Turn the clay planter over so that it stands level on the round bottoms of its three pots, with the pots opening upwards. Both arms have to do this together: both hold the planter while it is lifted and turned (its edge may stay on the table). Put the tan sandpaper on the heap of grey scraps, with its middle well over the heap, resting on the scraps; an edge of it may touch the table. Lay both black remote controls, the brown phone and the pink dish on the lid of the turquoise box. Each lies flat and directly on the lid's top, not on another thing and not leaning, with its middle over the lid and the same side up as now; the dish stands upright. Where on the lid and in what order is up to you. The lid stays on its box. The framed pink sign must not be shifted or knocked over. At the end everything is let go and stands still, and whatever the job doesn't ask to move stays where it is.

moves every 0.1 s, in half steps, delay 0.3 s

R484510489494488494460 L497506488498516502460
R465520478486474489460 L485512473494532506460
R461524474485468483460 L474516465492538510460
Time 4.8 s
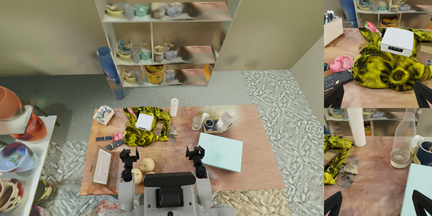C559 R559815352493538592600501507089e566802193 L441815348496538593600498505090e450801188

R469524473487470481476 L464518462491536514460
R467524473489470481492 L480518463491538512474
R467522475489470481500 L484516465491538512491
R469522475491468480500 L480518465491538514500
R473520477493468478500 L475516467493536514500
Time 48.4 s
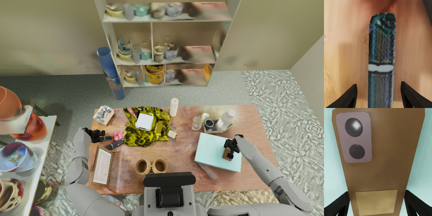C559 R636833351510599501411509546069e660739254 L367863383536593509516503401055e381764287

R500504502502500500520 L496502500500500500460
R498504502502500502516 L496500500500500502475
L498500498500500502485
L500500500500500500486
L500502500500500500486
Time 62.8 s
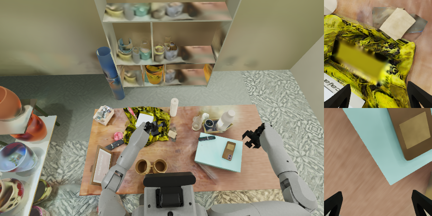C559 R664813355491598485434505575088e661732259 L486836392536590525530515406072e422796279

L348534459493484522500e465508440
L352528455493484520500e467506442
L358520454495486520500e466504444
L362516452495486522500e468502449
L374514450493486520500e472500453
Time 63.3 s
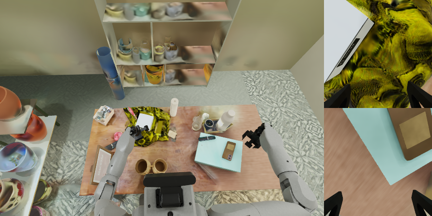C559 R664813355491598485434505575088e661732259 L443844384514596526541518411072e413799264

L386510451493488518500e476498457
L396506455493490518500e478498461
L406502458493490516500e479496467
L418500462495490514500e481496471
L431498467495492512500e483496473
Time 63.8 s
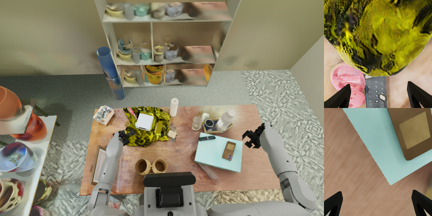C559 R664813355491598485434505575088e661732259 L417846374497598522547521414072e407799255

L445498474496494510500e487498479
L459498480498496506500e493498486
L474498489e494500490
L486500493e496500494
L492500496
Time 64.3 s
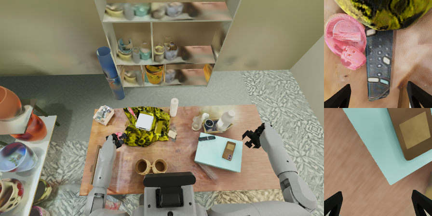C559 R664813355491598485434505575088e661732259 L401846367488598518550522416072e404799250

L492498498
L492498498
L494500498
L496498500
hold
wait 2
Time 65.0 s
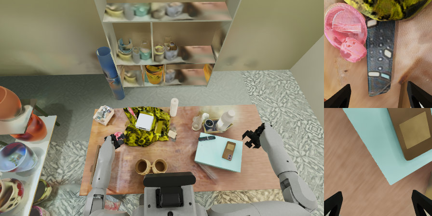C559 R664813355491598485434505575088e661732259 L400846367488598518550522417072e403798250

L494522510488498507500
L489546520475498513500
L489558526477498511500
L489548526490498506500
L497542514
L504540504498500502500
L508536496
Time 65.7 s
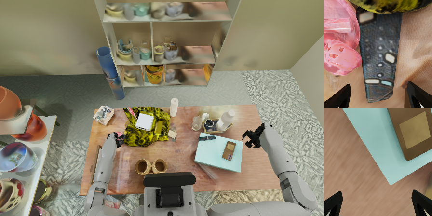C559 R664813355491598485434505575088e661732259 L397855370480598505550514415072e404797257

L506524500
L502514502
L504510500
L502508500500500500460
L504504502500500500460
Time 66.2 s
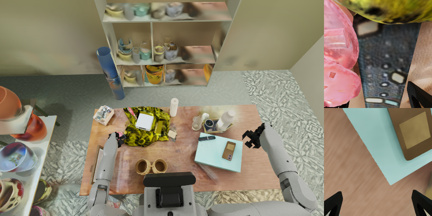C559 R664813355491598485434505575088e661732259 L397862369479598503550513414072e407798260

L504504502500500500473
L504502500500500498481
L502504500500500498481
L502504500500500500481
L506490498
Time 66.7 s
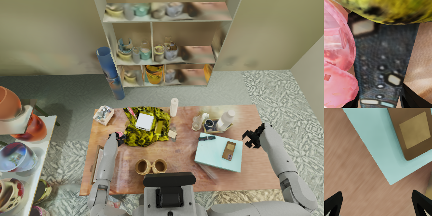C559 R664813355491598485434505575088e661732259 L397862369479598503550513415050e407798260

L508476494
L516450503500512500490
L520432511502524502490
L511434521502532504490
L505440528504536502490
L504448534504536502490
L507456532502536502490
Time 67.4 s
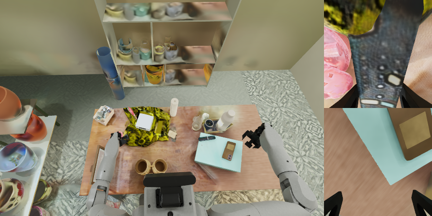C559 R664813355491598485434505575088e661732259 L403854370480598505537513408050e404797259

L508460534502538502490
L508460536504538502490
L504460536504536502490e465472518
L502462534504536502490e465470520
L496460536504536502490
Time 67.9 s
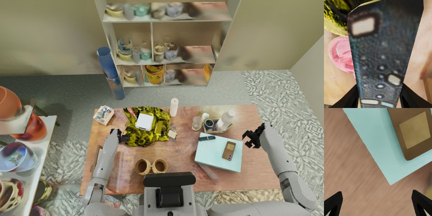C559 R664813355491598485434505575088e661732259 L405845377482597513504514401050e399792263

L496460538504536502490
L502462538504536502490
L504464536504536500490
L506466534504536500490
L502466534504536500490
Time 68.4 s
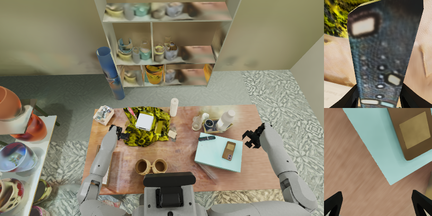C559 R664813355491598485434505575088e661732259 L407837386487597521468516407050e393787268

L497476522502520502490
L494486510
L496494502
hold
hold
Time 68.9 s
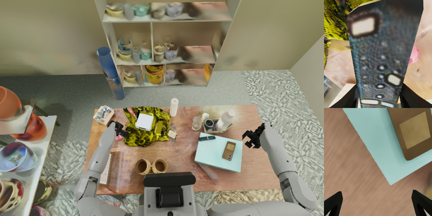C559 R664813355491598485434505575088e661732259 L409832391492597525451518415050e391784271

hold
hold
hold
hold
hold
L504500502e500500500
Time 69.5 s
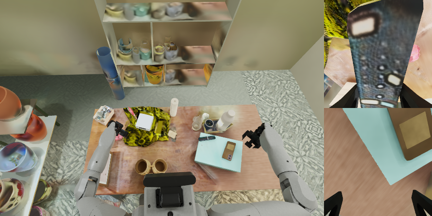C559 R664813355491598485434505575088e661732259 L408833391491597525451518415050e391784272

L518502505500504498490e504502504
L538506508500506496490e512504509
L559506513502510494490e519508515
L581506520502514492490e525508523
L609506523502516490490e535510530
L627504524503518488490e540510536
L637500526503522488490e546510540
L647496525503524488490e550508544
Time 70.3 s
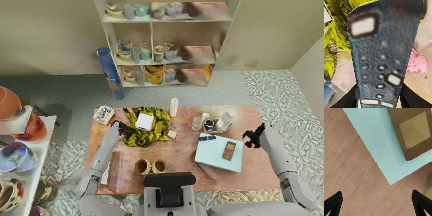C559 R664813355491598485434505575088e661732259 L424836393498597525444519420050e396785276

L663492523503526486490e556506549
L675488518503528486490e560504551
L688482512505530486490e564500553
L694476507507532486490e566498555
L698470499505534488490e570494557
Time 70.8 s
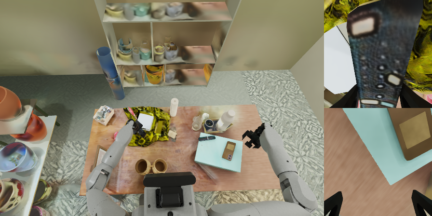C559 R664813355491598485434505575088e661732259 L462837396512596524430525434050e408786286

L699466491504536490490e574490557
L703458485507538488490e578486558
L699456475507538488490e576482555
L694456463506538492490e576478553
L686456454506538494490e578474554
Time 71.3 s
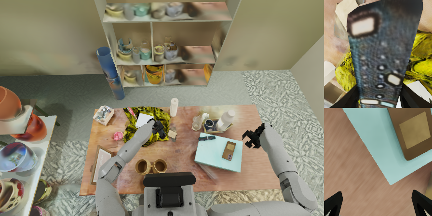C559 R664813355491598485434505575088e661732259 L510833392527594521415533459050e424784299

L681454446508538494490e578470550
L669456439508538494490e576468547
L657458435508538496490e576464543
L645462430506536498490e574462541
L633466430508534500490e572460537
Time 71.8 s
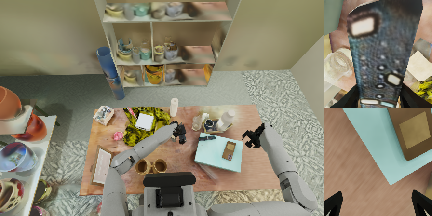C559 R664813355491598485434505575088e661732259 L549827379535592515408537487050e441779309

L621470427508534500490e571460533
L607474427508534502490e565460529
L593480430508530502490e561460527
L581484436508528502490e557460523
L569486441508526504490e553462518
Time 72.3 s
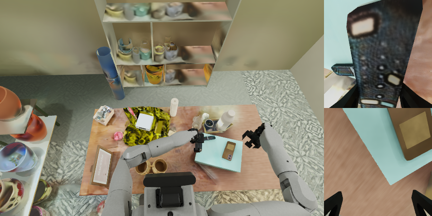C559 R664813355491598485434505575088e661732259 L581822358537592509408535519050e458770318

L558490447506524504490e549466516
L550492450506520504490e544468512
L540494458506518504490e538472510
L534496465506516504490e532476509
L525498471504512502490e526480507
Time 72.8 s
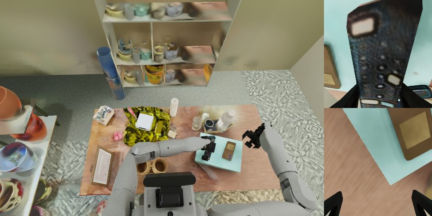C559 R664813355491598485434505575088e661732259 L595822344534594506413529539050e469762322

L519496481502508502490e518484505
L513496489e512490503
L506496496e506496502
L504496498
L504496498
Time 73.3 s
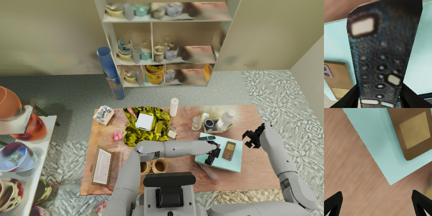C559 R664813355491598485434505575088e661732259 L599823339532595506415526546050e475759323

L502498500
L502496498
L502496498
L502498500
hold
L517510517502508504490
L530522535502516510490
L532534535502512510490e563512473
L527542521502508506490e554528464
L516548497
L501552486
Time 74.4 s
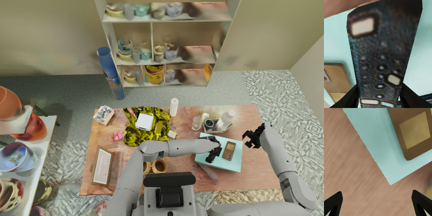C559 R664813355491598485434505575088e661732259 L604826347528596506418520554050e482758321

L500530494
L500518500e505522482
L498510508e505522482
L498512498
L494516492498502504517
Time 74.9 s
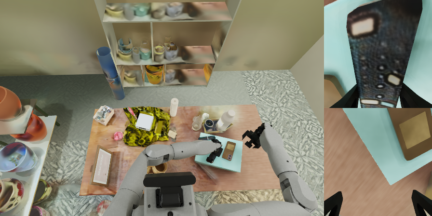C559 R664813355491598485434505575088e661732259 L605834346527596504419520555050e487762317

L496508496500500502517
L498504500500500502515
L496504500
L498504500
L498504500
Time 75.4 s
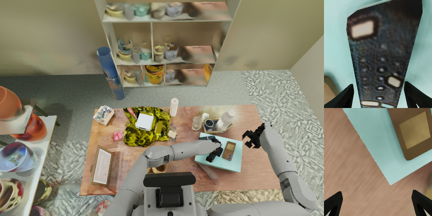C559 R664813355491598485434505575088e661732259 L605835345527596503419521555066e487764315

hold
L498484500
L498466500
L492438500504496492524
L486418503509492486524
L470422501513486481514
L452440510517482481500
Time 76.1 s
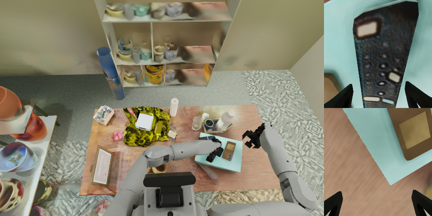C559 R664813355491598485434505575088e661732259 L606829344527596504419521554077e484764316

L442450509519480479500
L444454504521480479500
L464476496513490487500
L484496497
L496504506
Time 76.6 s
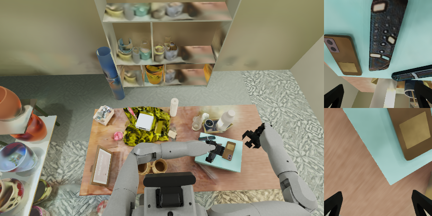C559 R664813355491598485434505575088e661732259 L597810345543587524416529546090e468764321

L504498498
L504498496
Le502508494
hold
hold
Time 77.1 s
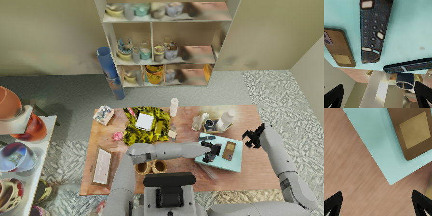C559 R664813355491598485434505575088e661732259 L594811346543586526415529545090e462766320

hold
hold
hold
L496498506500498500500e498502498
L487500521498490498500e492506498
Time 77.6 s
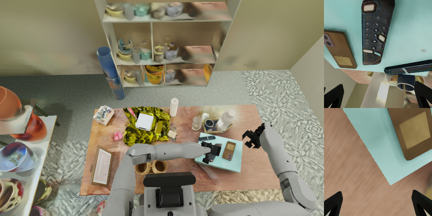C559 R664813355491598485434505575088e661732259 L594811345544586526416530545090e462767320

L474502543496482498500e484510495
L455506564494472496500e474516491
L432514587492462496500e463522486
L407526606488454497500e453526484
L389534613486448497500e447528480
L369538616484442495500e441530475
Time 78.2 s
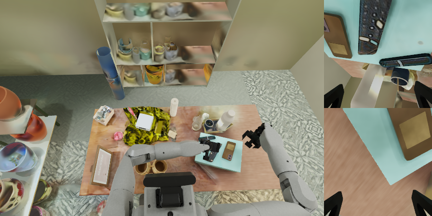C559 R664813355491598485434505575088e661732259 L587809358543585531410536526090e457770318

L347546613482436495500e433532471
L321558612480432497500e427532467
L297566603480430499500e424530463
L278572590478428501500e422530458
L264576574478426501500e420528456
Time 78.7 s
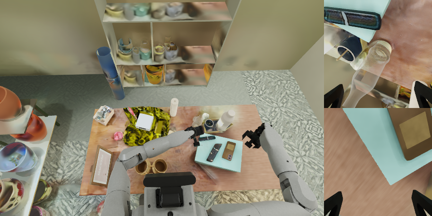C559 R664813355491598485434505575088e661732259 L558814385531587539412541477090e445776313

L255578557478426501500e420524452
L248578535476426503500e420520450
L245576517476426503500e420518448
L250568499478428503500e422514448
L257560481480432503500e422510446
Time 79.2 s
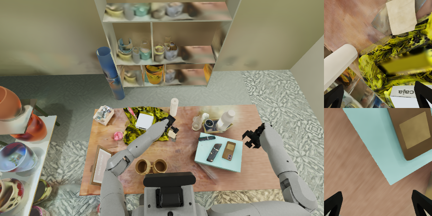C559 R664813355491598485434505575088e661732259 L501829404507594535446533422090e427782303

L267554468480434501500e426506447
L284546456482438501500e432502449
L302538451484444501500e438498453
L324530448486450501500e444496457
L348522449488456501500e452494462
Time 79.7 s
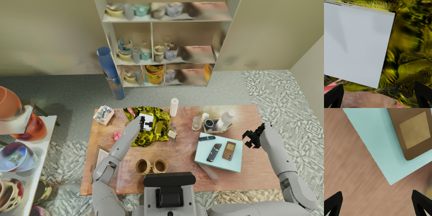C559 R664813355491598485434505575088e661732259 L438841401490598516507517402090e408783291

L372514454490462502500e459494468
L400510461492470502500e469494475
L431508469494478500500e479496481
L459506480496486500500e487498487
L485506487496494500500e494498496
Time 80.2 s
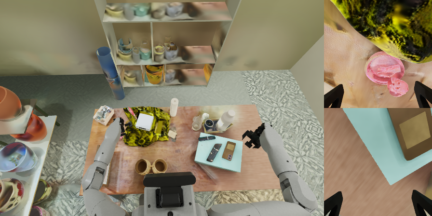C559 R664813355491598485434505575088e661732259 L406844392485599505538510408090e398782283

L496504494
hold
hold
hold
L504514498498484492500
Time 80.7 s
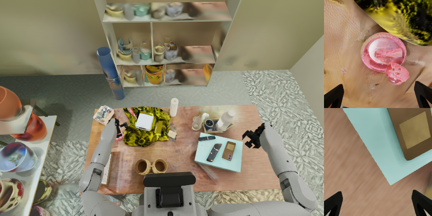C559 R664813355491598485434505575088e661732259 L401845390485599503543509410090e396782281

L512528499499470486500
L516550499497470486500
L520568497497474488500
L514564495498484492500
L514554495498494496500
L506536498
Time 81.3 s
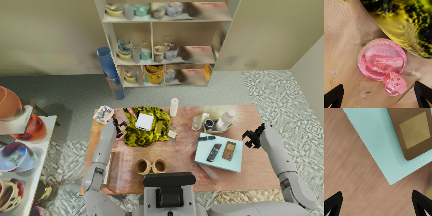C559 R664813355491598485434505575088e661732259 L402852390494600499561503421090e401785283

L502522502
L500510502e520512499
L500506504e520512499
L500506502502500500461
L508508498500502498461
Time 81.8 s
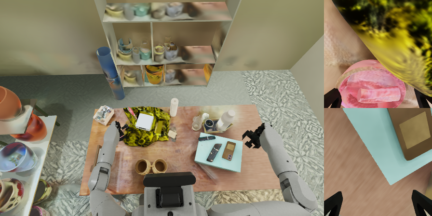C559 R664813355491598485434505575088e661732259 L404861389496600498564501423090e407788283

L504504498500502500475
L502504498500502500482
L502504498500500500482
L502504498500500500482
L502492498
